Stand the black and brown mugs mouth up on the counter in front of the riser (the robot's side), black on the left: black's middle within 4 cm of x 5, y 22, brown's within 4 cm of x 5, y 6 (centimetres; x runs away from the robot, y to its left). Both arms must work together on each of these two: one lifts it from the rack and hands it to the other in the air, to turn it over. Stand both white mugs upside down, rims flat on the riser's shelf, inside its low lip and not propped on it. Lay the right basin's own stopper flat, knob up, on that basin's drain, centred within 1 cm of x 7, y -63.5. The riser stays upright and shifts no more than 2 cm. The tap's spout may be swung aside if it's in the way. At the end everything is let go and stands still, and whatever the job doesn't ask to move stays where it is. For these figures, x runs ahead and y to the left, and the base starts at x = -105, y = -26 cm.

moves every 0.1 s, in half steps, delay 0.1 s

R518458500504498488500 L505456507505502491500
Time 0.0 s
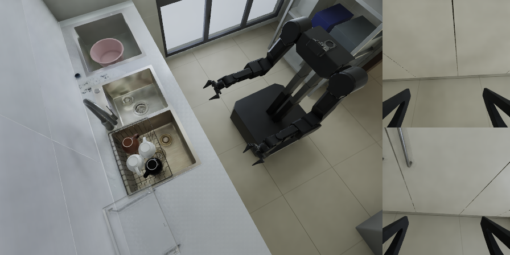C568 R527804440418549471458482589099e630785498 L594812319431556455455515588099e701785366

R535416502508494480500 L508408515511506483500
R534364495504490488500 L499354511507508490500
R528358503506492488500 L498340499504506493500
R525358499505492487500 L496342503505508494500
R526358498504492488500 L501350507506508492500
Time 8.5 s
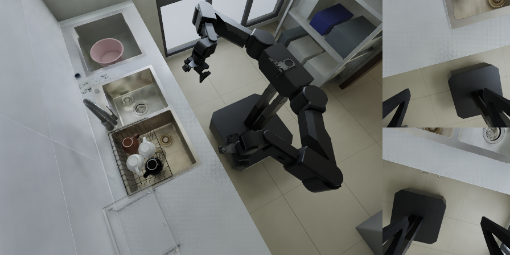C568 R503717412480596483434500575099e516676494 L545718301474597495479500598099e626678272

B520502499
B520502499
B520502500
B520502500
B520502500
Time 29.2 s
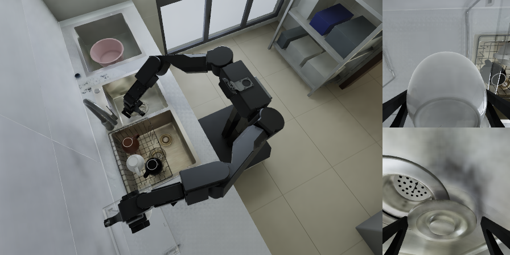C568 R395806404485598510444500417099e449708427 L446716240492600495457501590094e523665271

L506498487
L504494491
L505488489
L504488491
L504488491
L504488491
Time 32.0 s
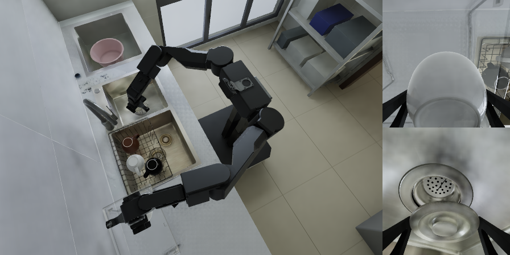C568 R404799409484598511445500417087e451702441 L446720239490599495456501590094e524667270

R518506504 L506520496
R513504504 L506518496
R504504502 L507514495
R497504496 L506512496
R497510496 L504514496
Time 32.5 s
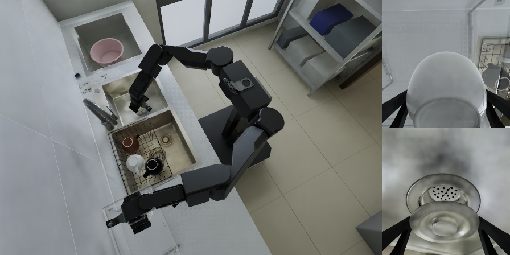C568 R407802410485598510445500416087e451703443 L446721239491599495456501590094e524667269

R497508496 L504512496
R493506501 L502508496
R492504498 L502506496
R492502498 L502506496
R494498495 L502506496
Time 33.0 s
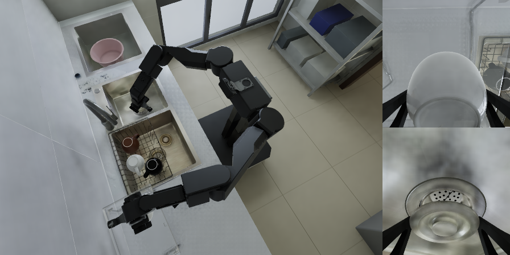C568 R407804411485598510444500417087e451705443 L446722239491599495456501590094e525668269

R495494493 L502506496500500500514
R495494493 L502504496500500500508
R495494493 L503504499501500498507
R495494493
R495494493
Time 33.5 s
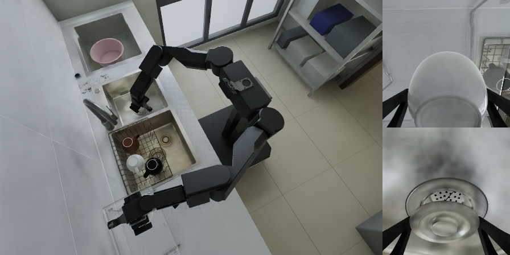C568 R407805411485598510444500417087e451705443 L446722239491599495456501590099e525668269

R495496493
R496498496
hold
hold
hold
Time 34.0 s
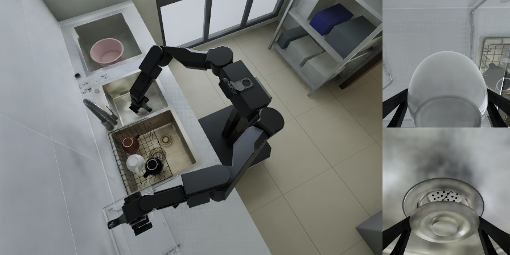C568 R407804410485598509444500417087e451705443 L446722239491599495456501590099e525668269

hold
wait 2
L499478502
R502502501 L501456503
R503504499 L508438511498502504500
R504504500 L512424526496504507500
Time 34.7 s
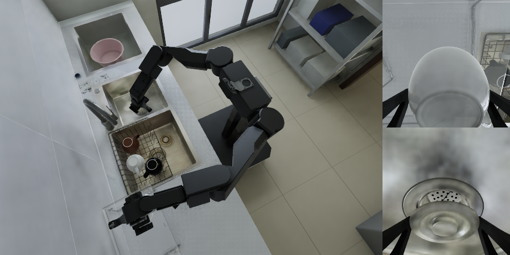C568 R407804410485598509444499417087e451705443 L448719239493600496456501590099e527666268

R503502499 L524440552499512506500
R506504501 L536466558501516503500
R506504501 L534482553502516501500
R507506499 L520486568501518503500
R508508502 L513482578500518504500
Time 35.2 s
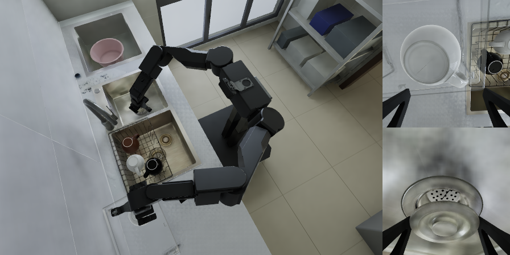C568 R406804410484598510444499417087e451705443 L453711251490599495464501593099e535658266

R509508500 L512482580501518503500
R511508501 L500486578501518503500
R511508501 L487488576502516505500
R512510499 L480486582502516505500
R511510501 L474484590500518504500
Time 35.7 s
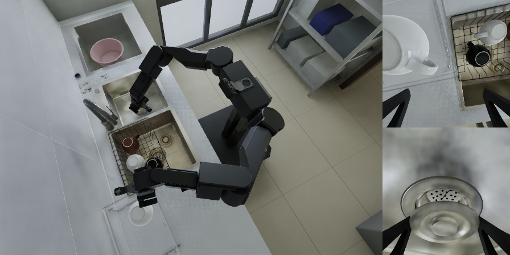C568 R407804410484598510444499417087e451705443 L453709266487599497474500597099e537655267

R509508500 L467484595498520504500
R507504499 L466486591501520503500
R507504499 L478488563501512503500
R507506499 L475500555501512503500e477490529
R507506499 L468510560501516503500e470498530
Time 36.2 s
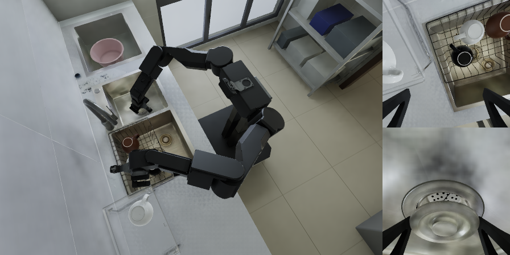C568 R407805410484598510444499417087e451706443 L446708282484599499486498599099e530654272

R506506501 L467512562496516503500
R502502501 L463528553500514504500
R502502501 L461546539501514503500
L461552530499512502500
L461552525499512502500
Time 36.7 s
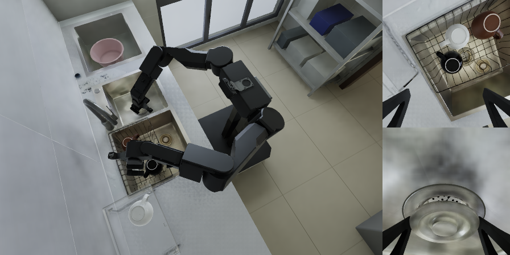C568 R408806410485598510444500417087e451706443 L438717294483598501500499600099e523657277

L461552521498512504500
R500502500 L459560515500510504500
L472542511501506503500
L472542511499506502500
L465546512498510504500
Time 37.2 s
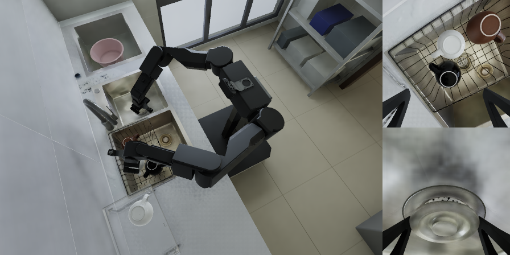C568 R408806410485598510444500417087e451706443 L431729298481598503509499600099e515666281

R499502502 L460560518498512504500
L473550514498508499500
L475546510500506500500
L468544506498508504500
R497502501 L467552508498506504500
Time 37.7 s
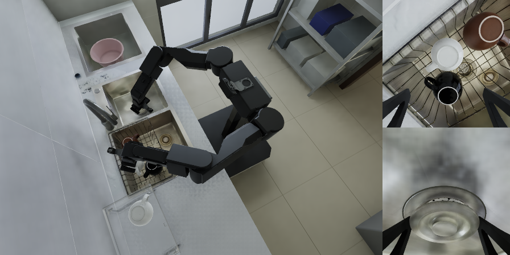C568 R408806410485598510444500417087e451706443 L424741301479598505519499598099e509674285

L477548511499504502500
L483534507497504501500
L482524500
L482520500498502504500
L489526504
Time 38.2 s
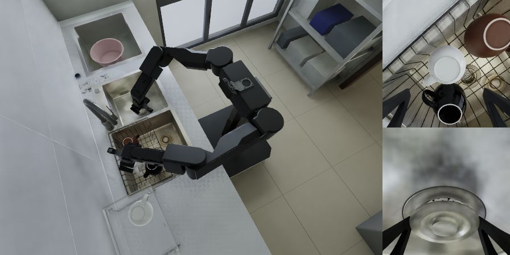C568 R408806410485598509444499417087e451706443 L420751303479598506523499597099e505681289

L492522503
L489514504497502501500
R500502500 L490512506
L492514503
R501502498 L495516502
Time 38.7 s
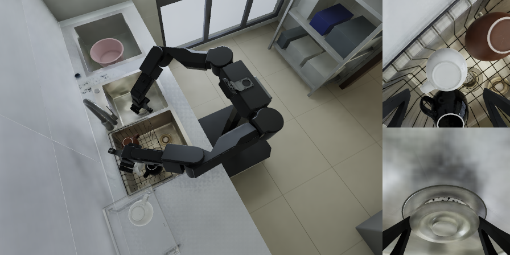C568 R408806410485598510444499417087e451706443 L419755303479598506524500597099e504684290

L495512502
L494504504e497510501
L494498504e498508499
R501502498500500500514 L495498506
R500502500502500501513 L496496503
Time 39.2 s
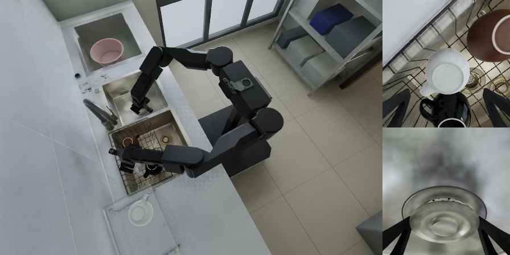C568 R408806410485598510444499417087e451707443 L419757303479598505524500597099e503686290

R500502500501500498512 L496496500
L497498501
L497498501
L498498504
L498498504
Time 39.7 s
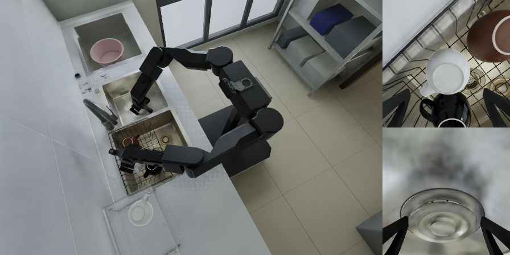C568 R408807409486599509444499417098e451707442 L419757303479598505524501597099e503686290

hold
hold
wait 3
R499476502 L500518500500504500500
R499452502 L499538502500508500500
R496426494 L500550500501506498500
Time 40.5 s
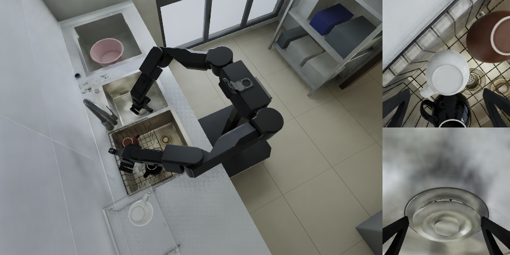C568 R409804410487598511445502417098e451705443 L418758303477597505527501596099e503687291

R497416496 L504552502
R501434498 L502536496501502498500
R504436496 L503528495
R511430496 L501528494
R504416496 L504534497
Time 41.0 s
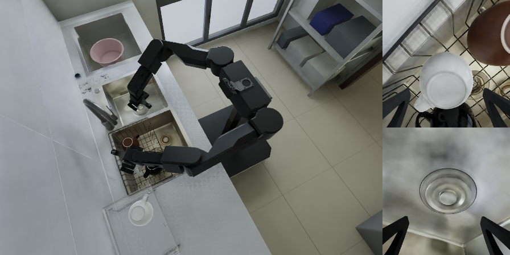C568 R410788411487598512444503417098e453696448 L418765303478597507529500596099e502692292

R502412496496500504500 L504532502
R506416496 L504528500
R508418497 L504522497
R504442497 L504518497
R504440496495498502500 L504518500
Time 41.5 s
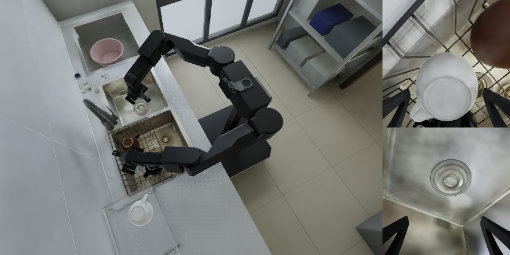C568 R410770411485598511444501417098e455686454 L418770304478597507529500596099e501695293

R511434501e514446512 L504518500
R507416499e519432512 L504520500
R497434505 L504518497
R511458505 L503518499
R522470515 L503518499
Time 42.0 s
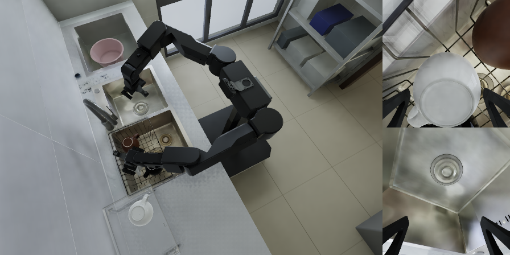C568 R412756411485598511445501417098e458675456 L418772304478597507529500596099e501696293

R517460511e518456513 L504518500e502518496
R509460504e517452506 L505516498e503516495
R513472511 L504516504
R523492507 L504512497
R524500510 L504512497
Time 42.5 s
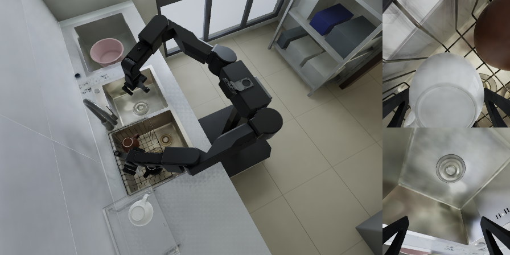C568 R415749413485598510445500417098e461670458 L418774303478597506530501596099e501698293

R517498511 L504512502
R514500507 L504512502
R513504504e507492508 L504512502
R514510507e508494511 L503510504
R513508511 L503512504
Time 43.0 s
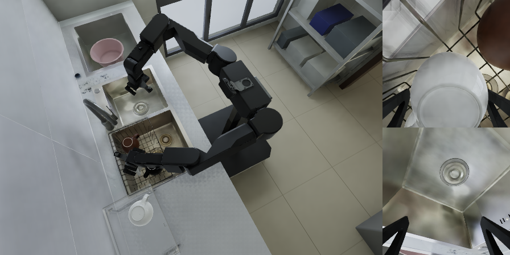C568 R418750415485598511444501417098e462669459 L418775303478597506529501596099e501699293

R511504505 L503510504
R509502504 L504510502
R506500501 L504508502
R504500500 L504508502
L504506502
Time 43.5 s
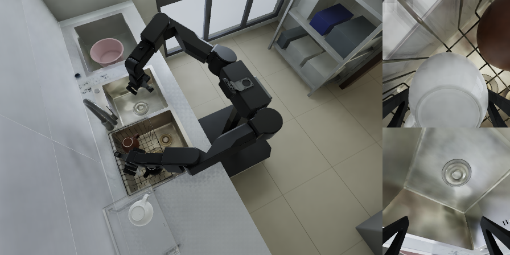C568 R419751415485598510445501417098e462669460 L418775303479598506529500596099e501699294

L502504501
L502502501500502500460
L500502500500500500460
L500502500500500500460
L500502500500500500460
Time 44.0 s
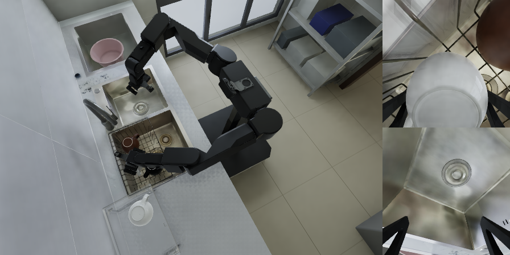C568 R419751415485598510445500417098e462669460 L418776304479597506530500596094e501699294

L500502500500500500460
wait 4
R508504470498512499500 L498486499
R513506442497524501500 L496472498
R497506461501514503500 L495472497
R501504456503514499500 L493454496
